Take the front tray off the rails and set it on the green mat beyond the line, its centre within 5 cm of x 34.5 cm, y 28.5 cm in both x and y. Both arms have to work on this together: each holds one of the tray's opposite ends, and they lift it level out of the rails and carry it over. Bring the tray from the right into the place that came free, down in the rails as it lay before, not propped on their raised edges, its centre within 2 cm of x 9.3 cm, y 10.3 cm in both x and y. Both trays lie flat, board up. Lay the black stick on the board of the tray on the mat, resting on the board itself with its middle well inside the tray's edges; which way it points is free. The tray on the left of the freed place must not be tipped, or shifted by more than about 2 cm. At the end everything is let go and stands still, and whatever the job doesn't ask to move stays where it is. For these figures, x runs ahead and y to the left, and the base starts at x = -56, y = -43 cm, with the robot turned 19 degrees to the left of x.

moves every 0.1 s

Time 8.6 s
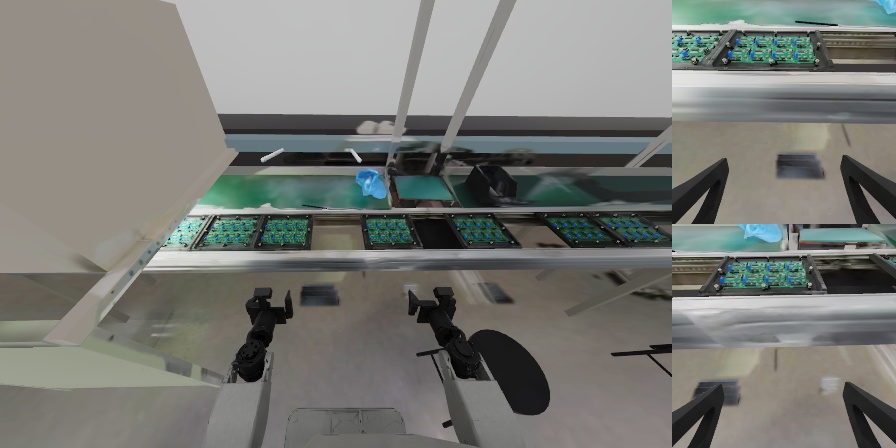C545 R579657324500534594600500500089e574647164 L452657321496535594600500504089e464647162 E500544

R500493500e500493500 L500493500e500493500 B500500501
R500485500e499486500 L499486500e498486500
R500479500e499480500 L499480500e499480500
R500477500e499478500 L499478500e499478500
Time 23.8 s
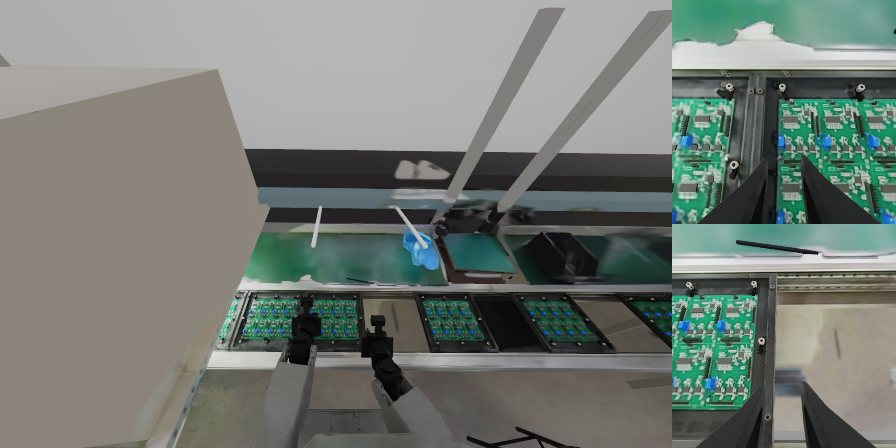C544 R534694307499567574600502500027e580646168 L475698322500570572600500500026e465649175 E500544

R505499502e525500513 Le500499501
R495511496496500499500 L502503500498500500500
R492511495496500499500e508501509 L502504499e499500502
R491508494e513500510 Le498500502
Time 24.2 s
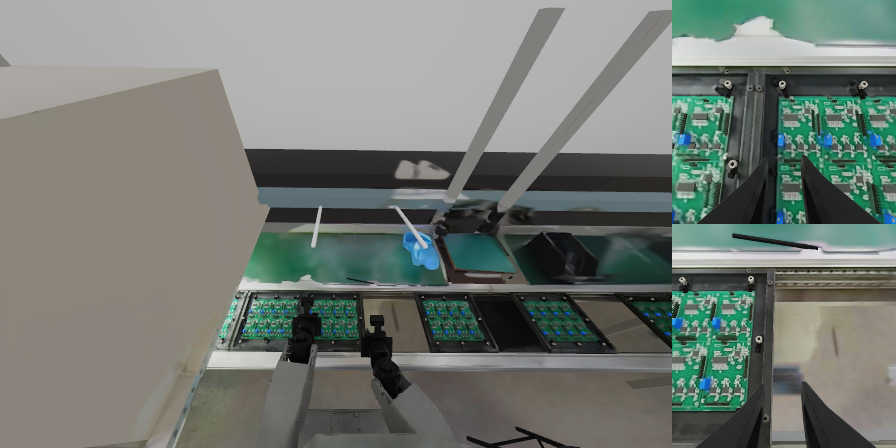C544 R533696306500569573600500500027e584646172 L476699322500571570600500500026e465649176 E500544

R492507495497500500500 L502499500
R499505498e511500509 Le497499501
R501503498e516499510 Le497499501
R495508495498500500500
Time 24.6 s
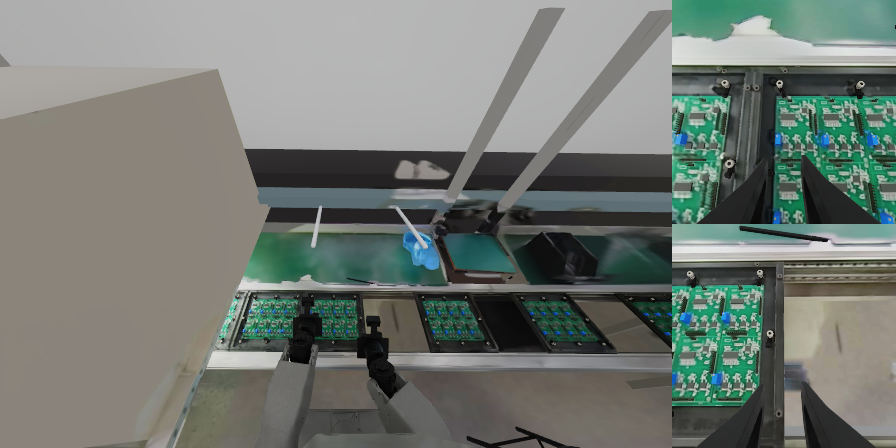C544 R531697306499570572600501500027e586647174 L476699322500571570600500500026e464649176 E500544

R497508496
R500506496e510499507 Le494499501
R500502497 Le492500501
R499501498
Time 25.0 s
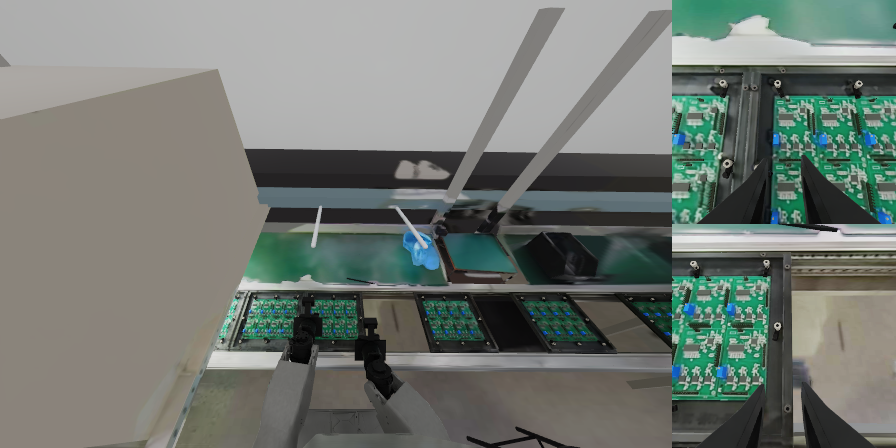C544 R529699305499570571600501501027e588647176 L476699322500571570600500500026e463649176 E500544

R503502498 L498499501
R503502498
R502501499
hold
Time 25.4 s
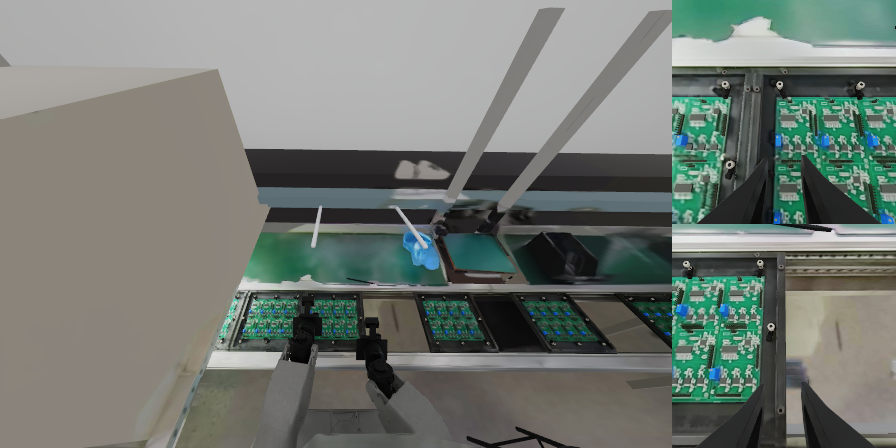C544 R531699305500571571600500500027e589647176 L476699322500571570600500500026e463649177 E500544

hold
hold
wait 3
R500500502
R500501504
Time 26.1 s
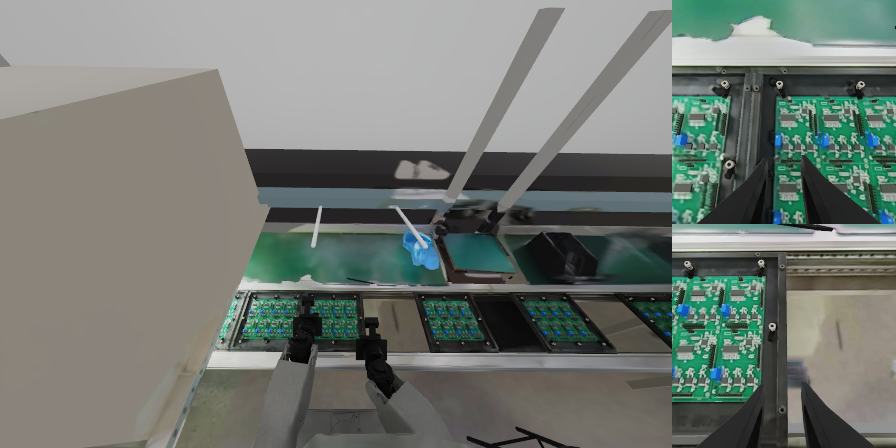C544 R530699305500571571600500500027e589647177 L476699322500571570600500500026e463649177 E500544

R499502506e488501500
R499503507e485502499
R498504506
R496504502
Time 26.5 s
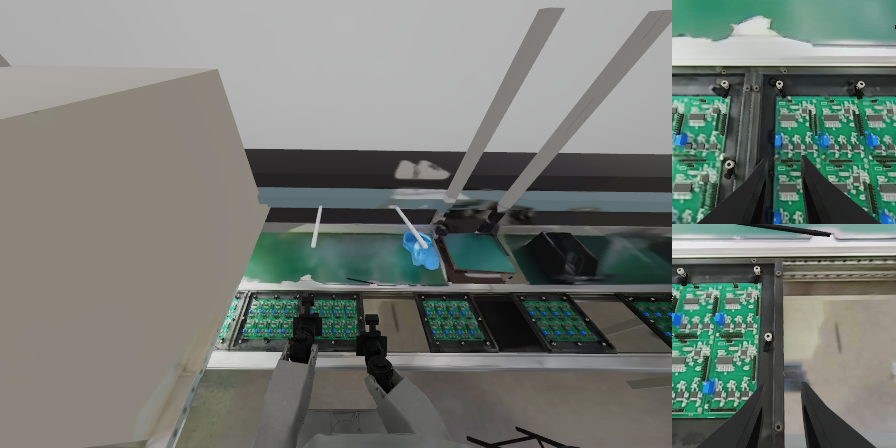C544 R531701308501570571600500499027e586648177 L476699322500571570600500500026e463649177 E500544

R498504503
R498503505
R498503507e488502502
R498502506e487501500
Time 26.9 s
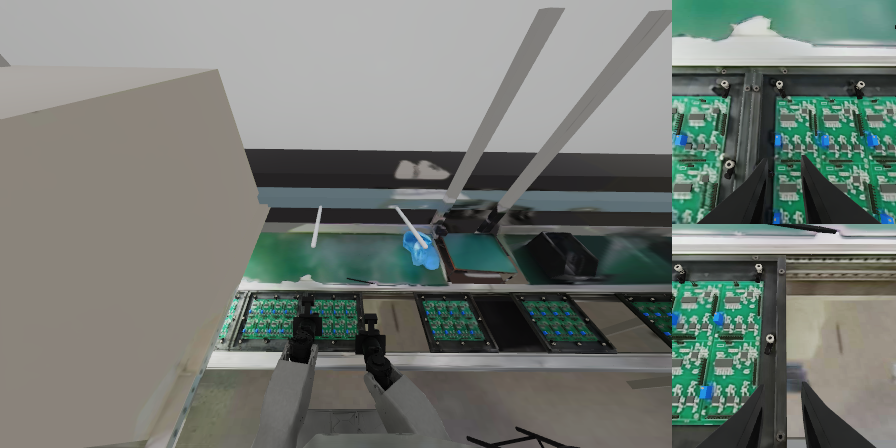C544 R531702310500570572600500500027e585648178 L476699322500571570600500500026e463649177 E500544

R498503504
R498505503
R500506504
R500503504
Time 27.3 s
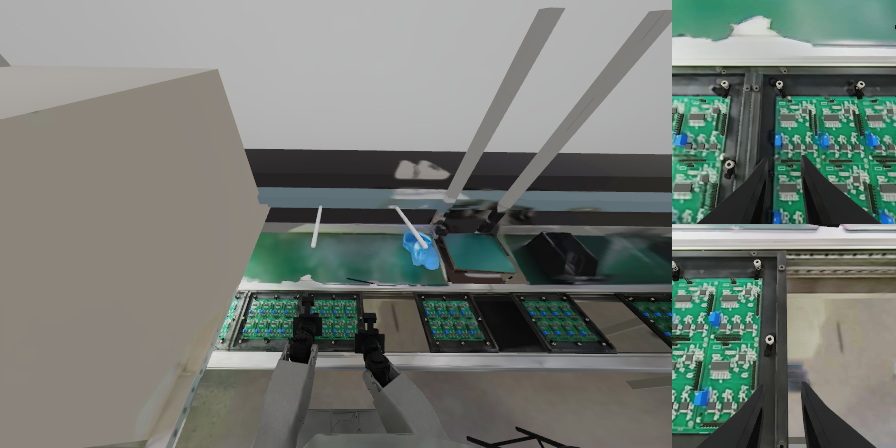C544 R530704311500571571600500500027e583649179 L476699322500571570600500500026e463649177 E500544

R499503504
R499505502
R499506502
R499505502
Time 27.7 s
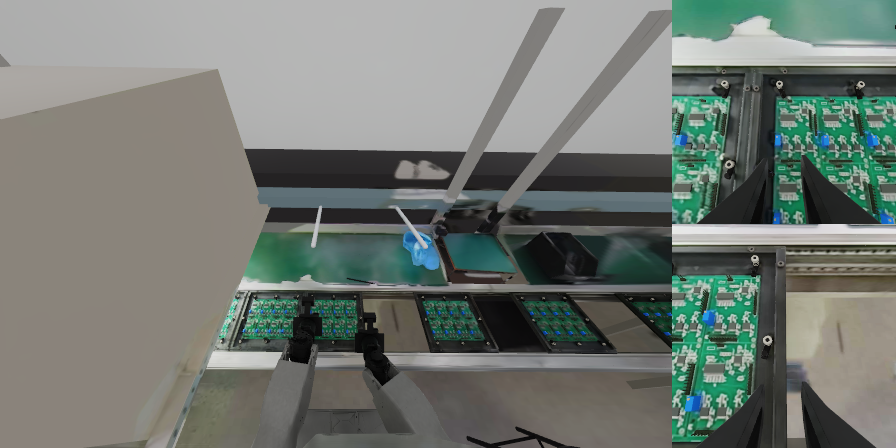C544 R531707312500571571600500500027e583649180 L476699322500571570600500500026e463649177 E500544

R499506502
R499504502
R498504501
R498504501
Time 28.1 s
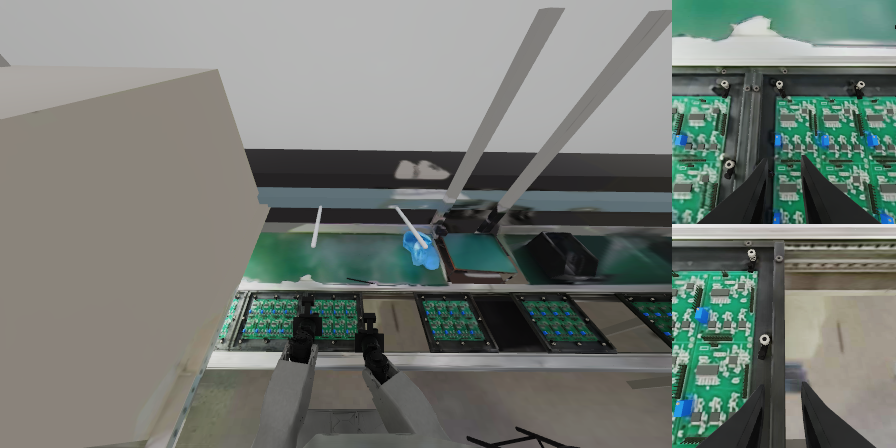C544 R531709312501571571600500500027e583649181 L476699322500571570600500500026e463649177 E500544

R498504501
R499504500
R499504500
R499506500e494500499
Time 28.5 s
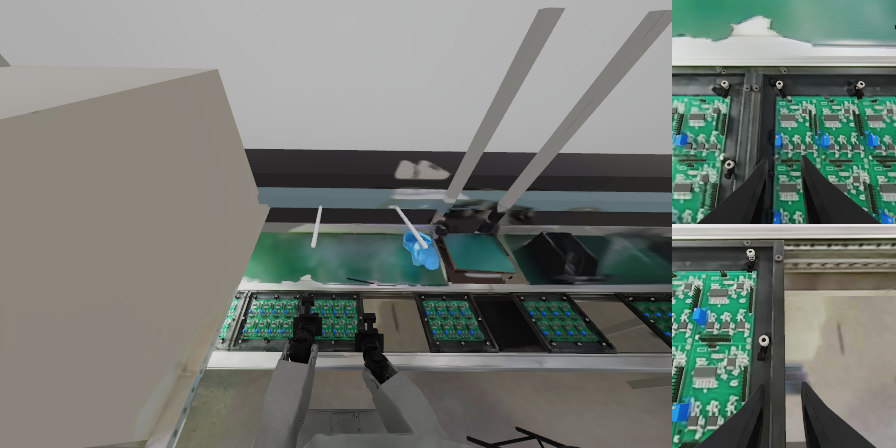C544 R531709313501570572600500500027e583650181 L476699322500571570600500500026e463649177 E500544

R499508500
R500500500500500500500
R500500500
hold
hold
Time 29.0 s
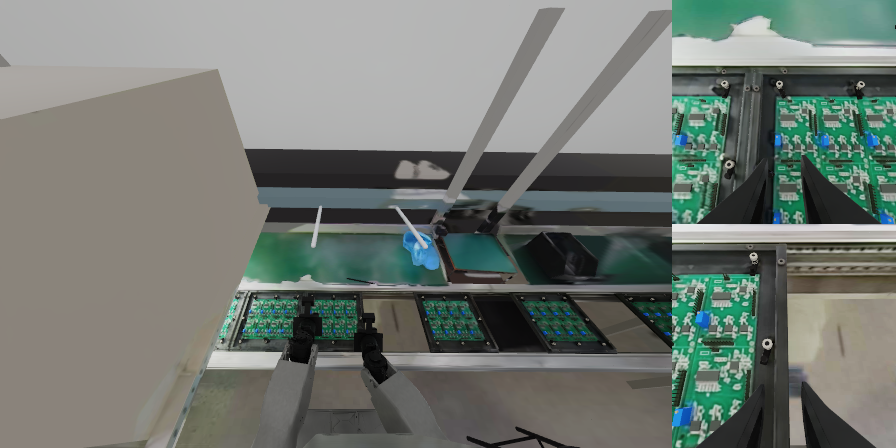C544 R530709313501569572600500499027e581650181 L476699322500571570600500500026e463649177 E500544

R500501499499500500472
R500501499500500500472
R502501499500500500486
R500501499500500500490
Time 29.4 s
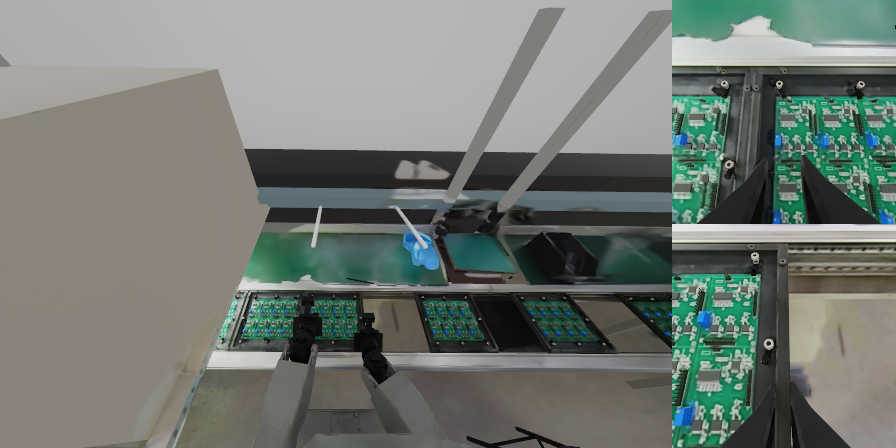C544 R530709313500569572600500500011e582650181 L476699322500571570600500500026e463649177 E500544

R501500500500500500490
R501500500500500500489
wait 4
R504500500
R508500500
R514499501
R519498501
R524498502
R525498502
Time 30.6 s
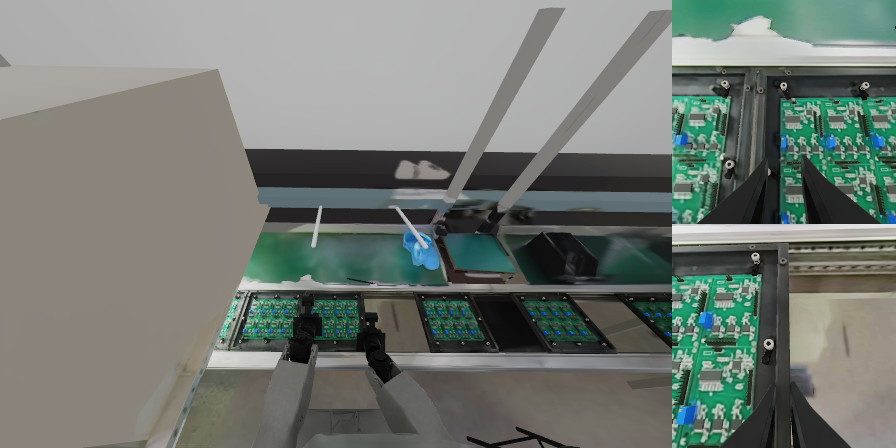C544 R532709313497569572600503501011e584649180 L476699322500571570600500500026e463649177 E500544

R524498501500502497490
R522498501500502497490
R521498501501502497490
R521498501501502497490
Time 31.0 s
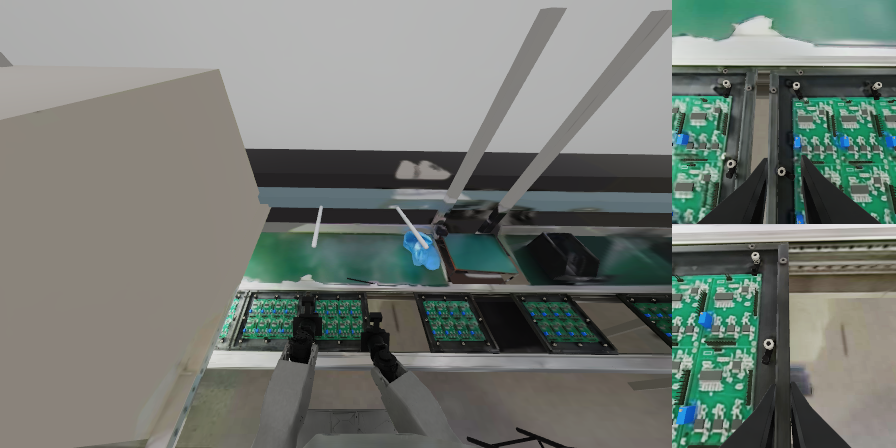C544 R536709313497570572600503501011e586649180 L476699322500571570600500500026e463649177 E500544

R521498501501502497490
R519498502501502497490
R518497502501501497490
R518497502501501497490
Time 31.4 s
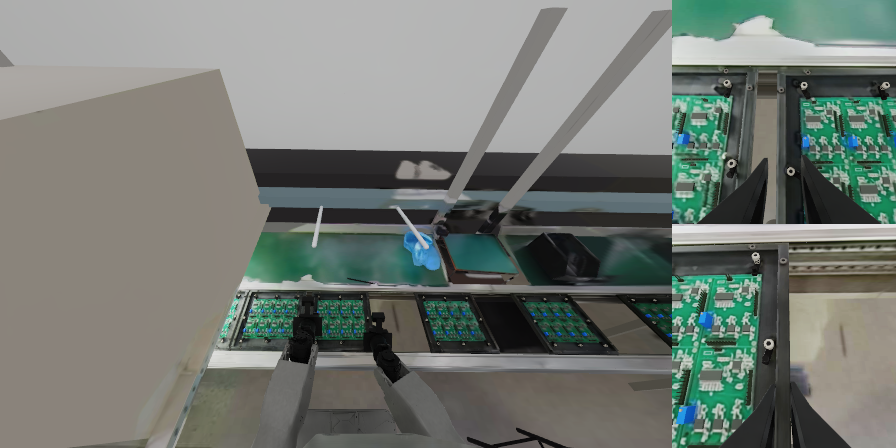C544 R538709313497570572600503501011e588648179 L476699322500571570600500500026e463649177 E500544

R517498502501502497490
R515498501501502497490
R512497501501502497490
R512498501501502497490
R513498501501502497490
R512497501501502497490
R512497501501502497490
R513498501501502497490
R513498501501502497490 L500499502
R512498501501502497490 L500500504
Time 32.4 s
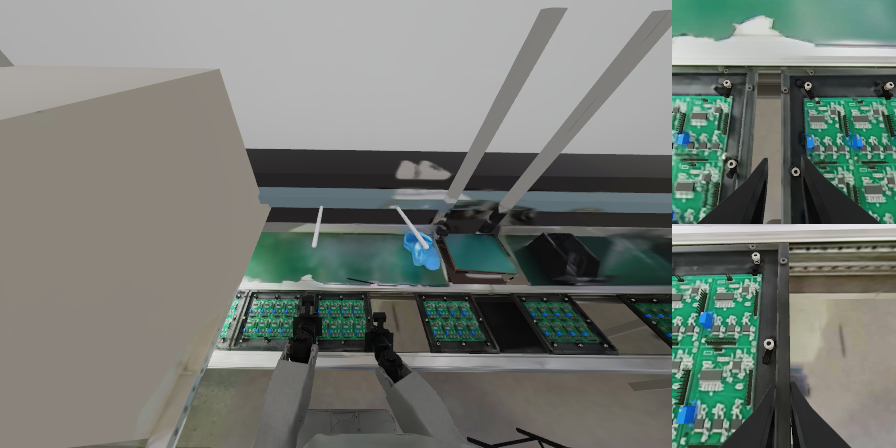C544 R539709313497570572600503502011e588648179 L476699322500571570600500500026e463650177 E500544

R512498501501502497490 L500501507
R512497501501502497490 L500501508
R512498501501502497490 L500501508
R512498501501502497490 L500500506e491501507
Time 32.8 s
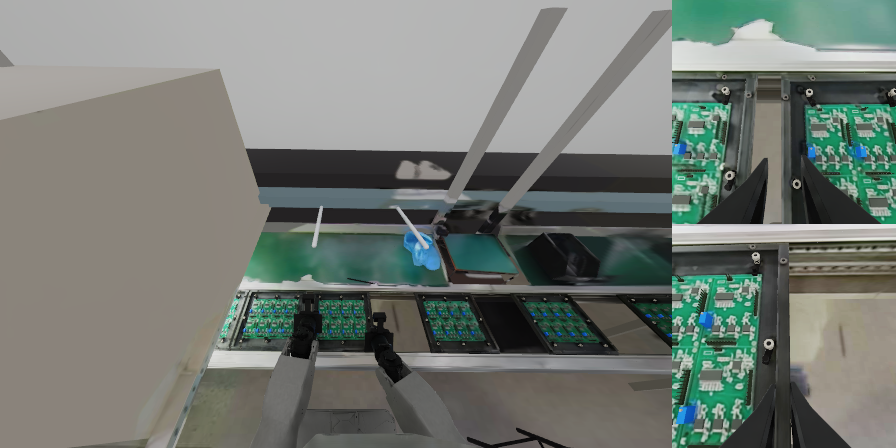C544 R539709313497570572600503502011e588648179 L476700325500571570600500500026e462650180 E500544

R512497501501502497490 L500501506e490501507
R512498501500502497490 L499500508
R512498501501502497490 L498501509
R513498501501502497490 L499500507
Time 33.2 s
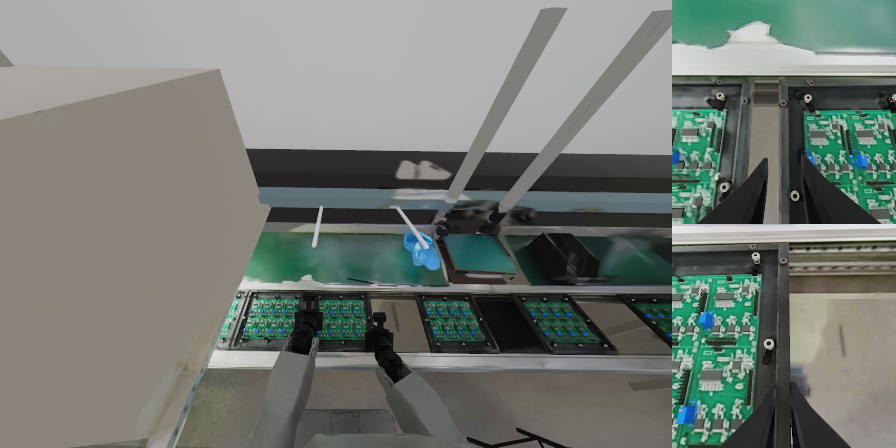C544 R539709313497570572600503502011e588648179 L477701327500571570600500499026e460651182 E500544

R512497501501502497490 L499500506
R512497501501502497490 L499501507
R512498501501502497490 L499501508e494501509
R513498501501502497490 L500500507e493501507
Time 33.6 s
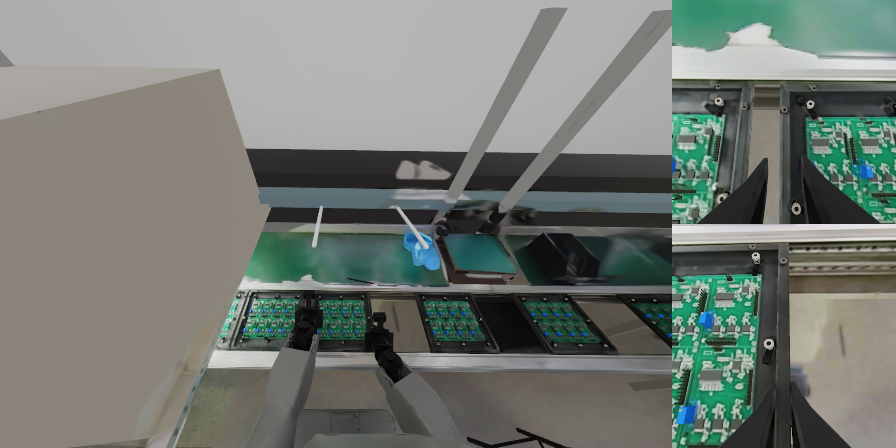C544 R539709313497570572600503502011e588648179 L477701330500571570600500500026e460652185 E500544

R512497502501502497490 L500499507
R512498501501502497490 L498501507
R513498501501502497490 L499502507
R513497502501502497490 L500501506
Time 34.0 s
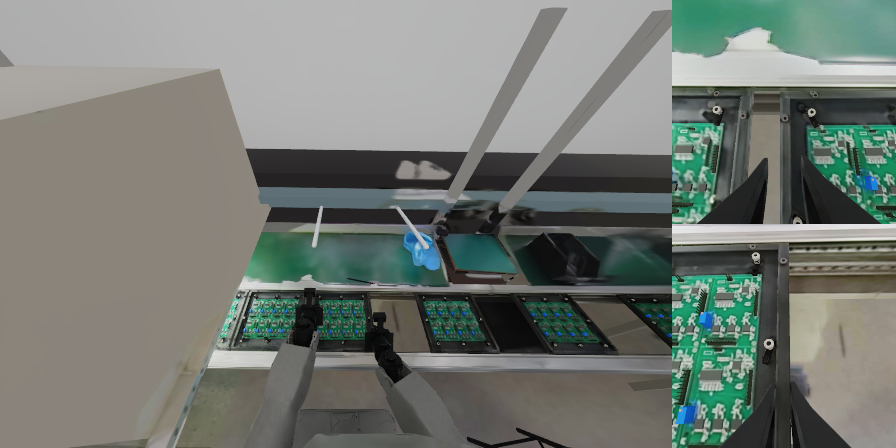C544 R539709313497570572600503502011e588648179 L476702332500571570600500500026e459652187 E500544

R512497501501502497490 L500501506
R512497501501502497490 L501502507
R512498502501502497490 L500502508
R513498501501502497490 L500500506e494500506
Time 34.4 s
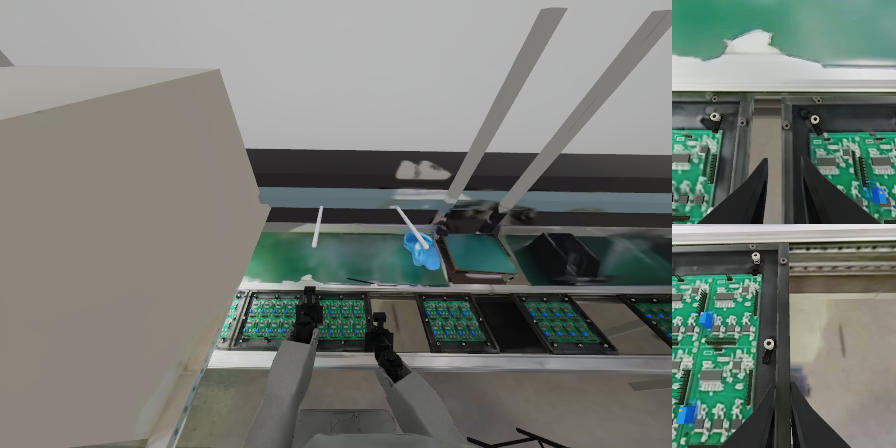C544 R539709313497570572600503502011e588648179 L476703334500571570600500500026e458653190 E500544

R512497501501502497490 L500502503e493500504
R512497501501502497490 L500504502
R513498501501502497490 L498506501
R513498501501502497490 L499505502
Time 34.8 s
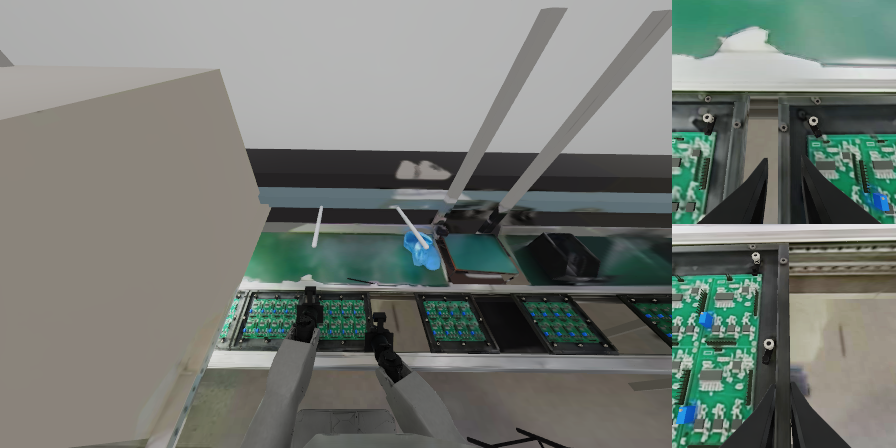C544 R539709313497570572600503502011e588648179 L476705335500571570600500500026e457653191 E500544

R512498502501502497490 L499505502
R512498501501502497490 L500505501
R513497501501502497490 L500504501
R512498501501502497490 L500504501
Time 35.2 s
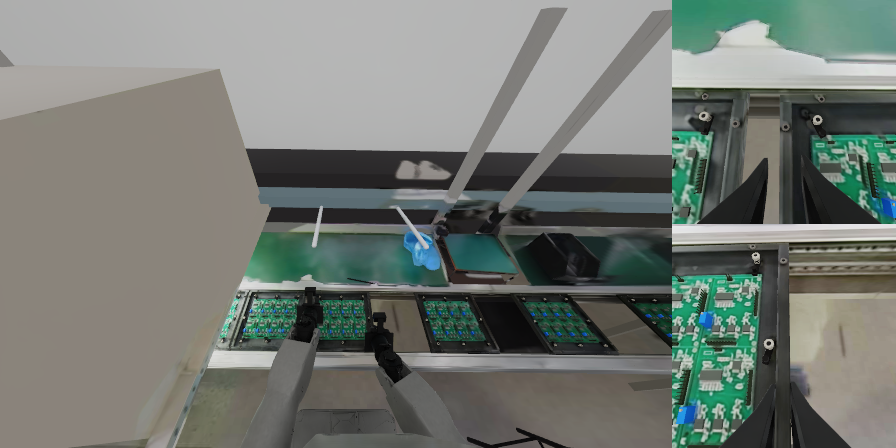C544 R539709313497570572600503502011e588648179 L476707335500571570600500500026e457653191 E500544

R512498501501502497490 L501504501
R512497501501502497490 L501504500
R512497501501502497490 L501504500
R513498501501502497490 L501504500
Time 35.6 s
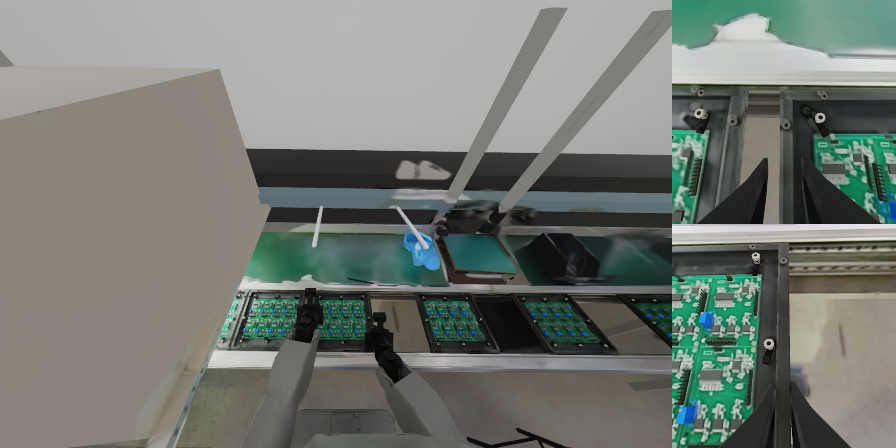C544 R539709313497570572600503502011e588648179 L476709335500571570600500500026e457653192 E500544

R513498501501502497490 L501504500
R512498501501502497490 L500500500
R512498501500502497490 L500500500
R512497501500502497490
R512497502501502497490
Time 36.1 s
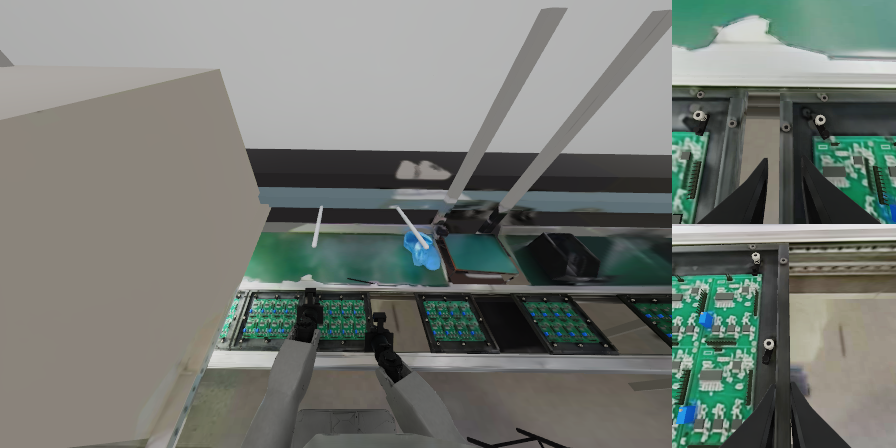C544 R539709313497570572600503501011e588648179 L476709336500571571600500501026e457653192 E500544

R512498501501502497490 L500500500500500500473
R513498501501502497490 L500500500500500500473
R512497502501502497490 L499500499500500500487
R512498501501502497490 L500500499500500500489
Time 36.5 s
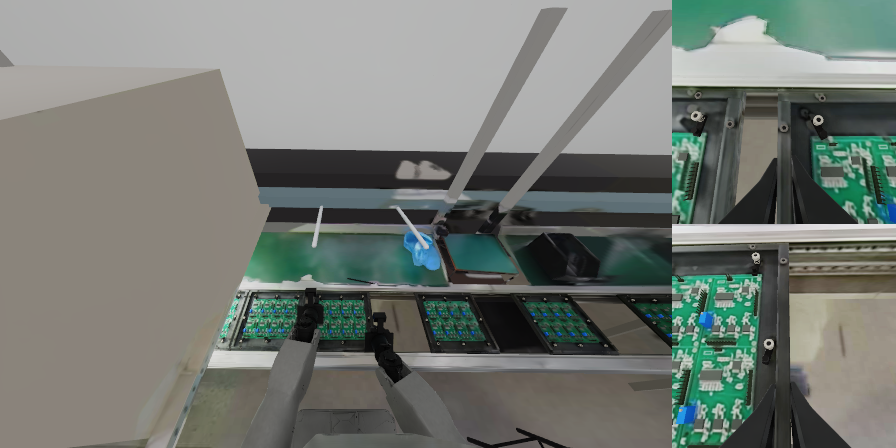C544 R539709313497570572600503501011e588648179 L477709336500571571600500500011e457653192 E500544

R512498501501502497490 L499500500500500500489
R512497502501502497490 L499500499500500500489
R512497502501502497490
R512497502501502497490
R512497501501502497490
R512497502501502497490
R512498502501502497490
R512498501501502497490
R512497502501502497490
R512497502501502497490
R509495503501502497490 L500497502
R506492506501502497490 L500494505
R504490509501502497490 L500491506
R501488510 L501489506
R499485510 L501485506
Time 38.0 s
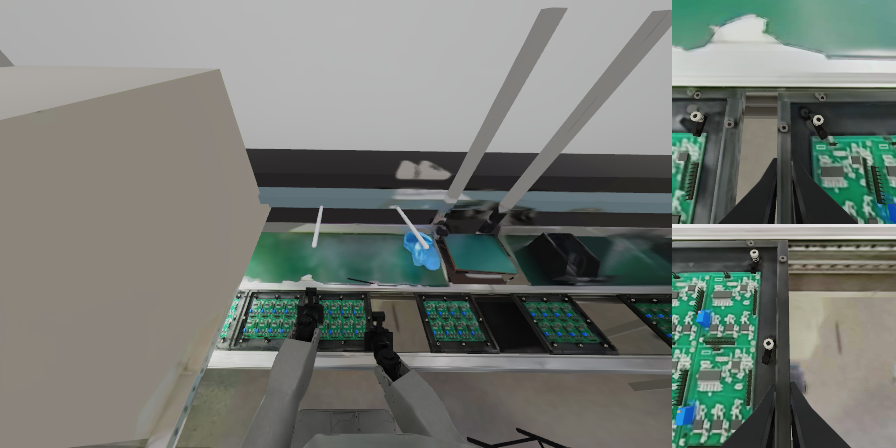C544 R539709313499571570600501501011e587649180 L477709336500572570600500500011e457653192 E500544

R497482510 L501482507
R496478509 L502477509
R494475509503501500490 L503475511
R496472510503501500490 L504472513
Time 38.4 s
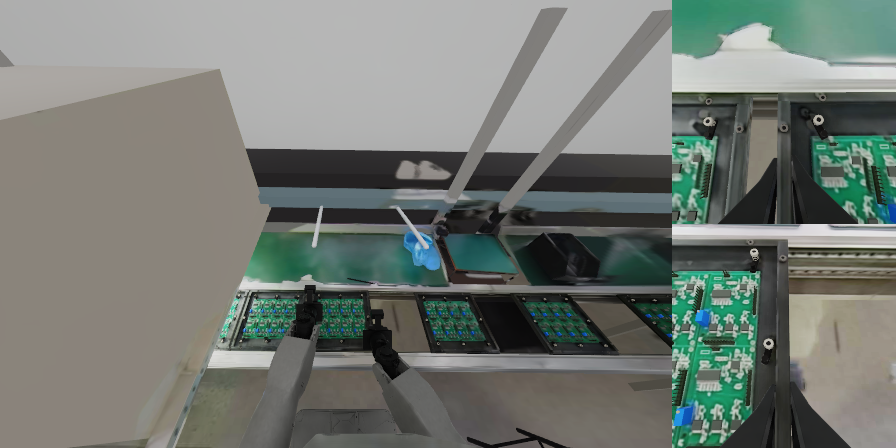C544 R538706314500573569600500501011e586649181 L475706336499573568600501500011e457653193 E500544

R498470511504501500490 L502470515503500499490
R498469515504500500490 L502468519504500499490
R498470517504500501490 L502469520503500499490
R498477514503500501490 L502476516e496500513
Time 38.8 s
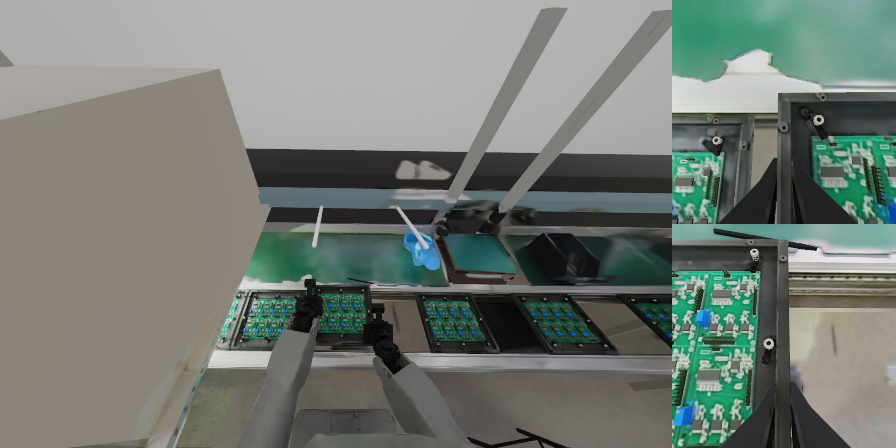C544 R538699317501572569600499500011e585649182 L476700340500573568600501499011e457654196 E500544

R498483511503500501490 L502482513503499500490e496500508
R497488509 L500487510
R497490508 L501488509
R500500500500500500490 L500500500500500500490
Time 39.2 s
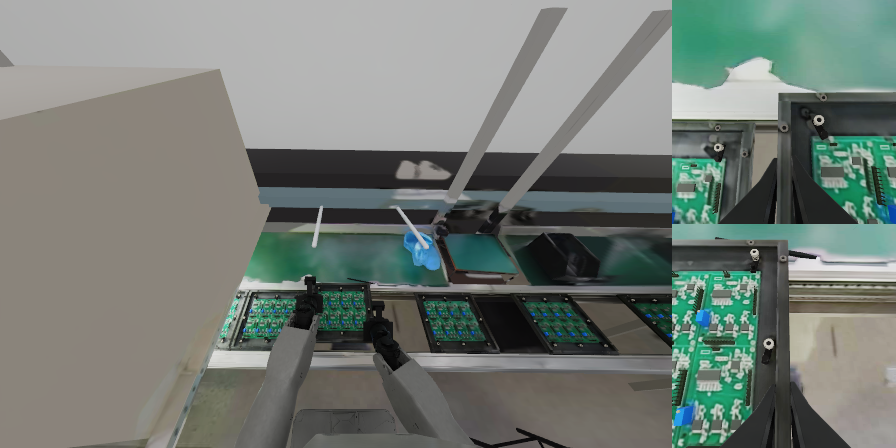C544 R538698318501572569600499500011e585650183 L476699341500573568600500500011e456654197 E500544

R500500500 L500500500
R500497501 L501497501
R499493503 L501492504
R499491504 L501489505
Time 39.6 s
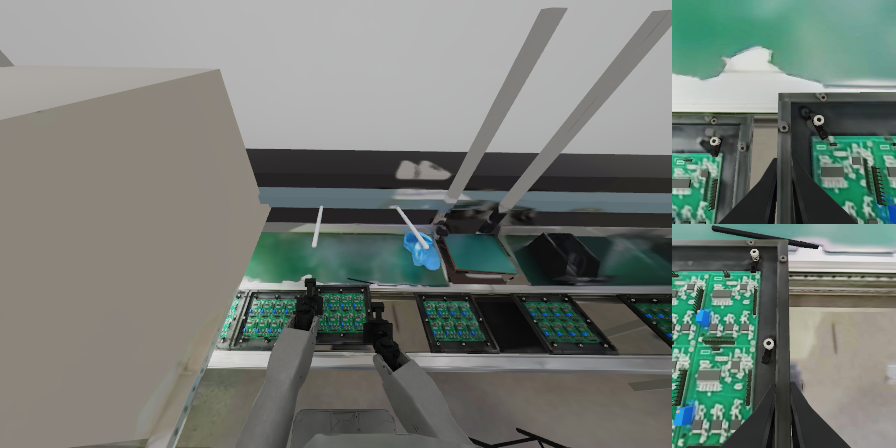C544 R538700317501573568600499500011e585650183 L476701340500574567600501500011e456654197 E500544

R499491504 L501489505
R499491504 L501490505
R499493503 L501493504
R500495503 L501495503
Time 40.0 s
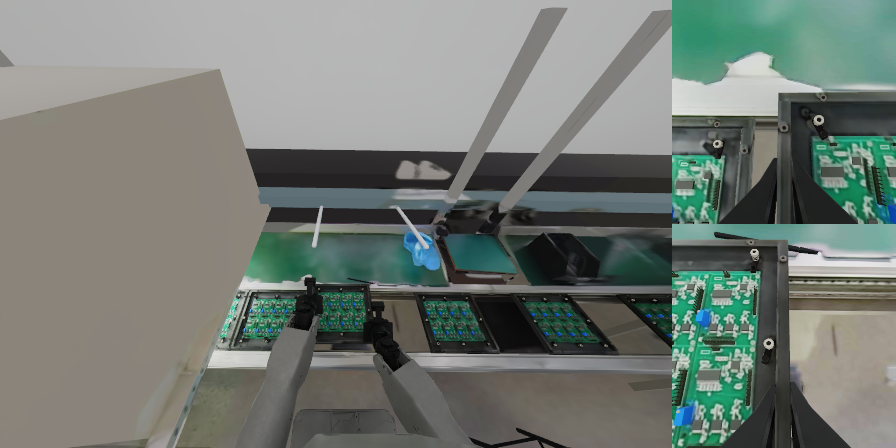C544 R538699318501572569600499500011e585650183 L476700341500574568600501500011e456654197 E500544

R500496502 L500496503
R500497502 L500497502
R499498501 L500498501
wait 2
R497497503 L497497503
R495495506 L494495506
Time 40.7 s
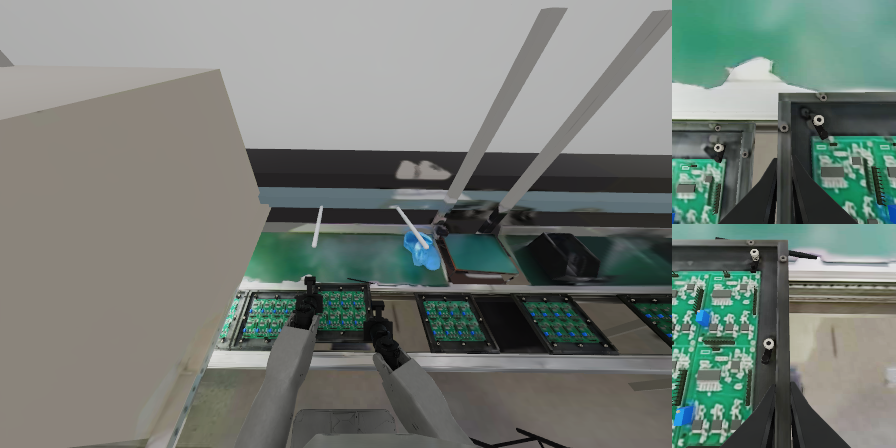C544 R538698319501572570600499500011e584650184 L476699342500573568600501500011e456654198 E500544

R489492513 L489491512501500500490
R484489518501500501490 L485489516
R479487523 L479486521502500500490
R478485526 L477485524e478498521
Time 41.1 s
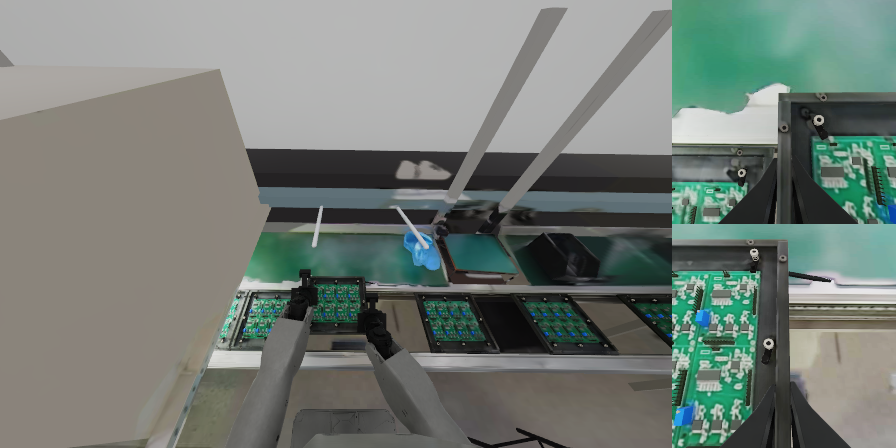C544 R532694326500571571600499500011e579652189 L469694348499571570600501500011e453654203 E500544

R484489519 L484490517e480498516
R485490520501500501490 L483490519501500500490
R483491524 L480490523501500500490
R487493519501500500490 L486494518
